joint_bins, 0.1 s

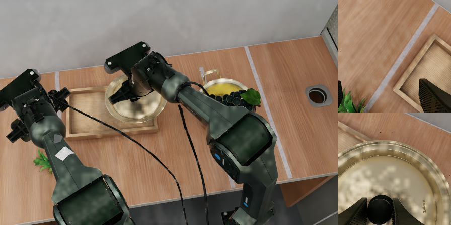R joints 31 103 -77 -2 48 8, 363 72 127, 33 20 -92, 44 -90 -4, 23. L joints 24 83 -60 2 47 -14, 304 306 158, 36 21 -91, 60 -80 6, 78. Camera -127 55 973, 44 -7 -90, -15 -99 0

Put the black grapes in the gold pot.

133 133 126 125 123 130 0 134 129 128 127 124 137 201
